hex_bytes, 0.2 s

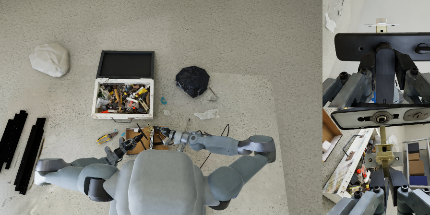R -31 1230 263, -86 34 38, -24 -93 28, 7. L -116 1236 207, 79 -3 62, -24 -93 27, 22. Camera 1502, 1 95 31, 100 -1 0

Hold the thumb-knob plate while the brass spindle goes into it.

8377FC8127FA8117E1FFF7FF7FE7FB800800800FFF
